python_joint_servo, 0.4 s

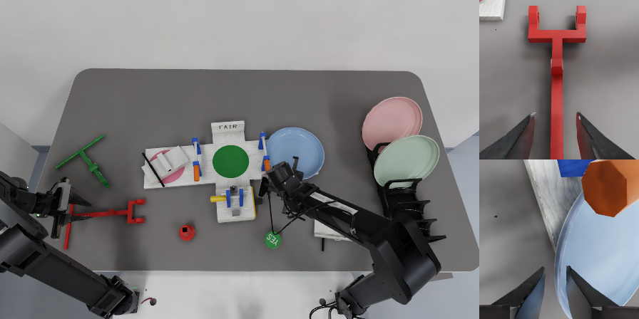R joints 33 97 51 -16 23 -49, 350 -161 43, 56 -13 -82, 80 -18 57, 18. L joints 48 116 79 -80 30 139, 238 442 60, 6 -61 -79, -99 -11 0, 32. Camera 16 7 896, 43 -1 -90, 1 -100 1
right.servo_j([0.568, 1.690, 0.884, -0.279, 0.395, -0.863])
right.gripper.move(0.018)
left.servo_j([0.834, 2.018, 1.378, -1.397, 0.517, 2.431])
left.gripper.move(0.032)

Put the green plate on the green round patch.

right.servo_j([0.474, 1.413, 0.708, -0.233, 0.448, -0.536])
right.gripper.move(0.034)
